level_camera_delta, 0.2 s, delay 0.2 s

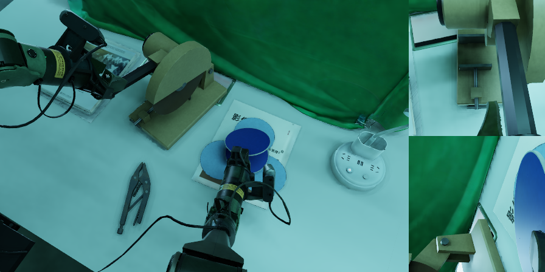R 102 741 348, 29 39 88, 10 90 -43, 3. L -184 514 411, 43 76 49, 75 0 -66, 55. Camera 829, 1 88 47, 100 -1 0

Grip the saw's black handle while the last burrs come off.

R507507488502507523497 L497498498500500500501
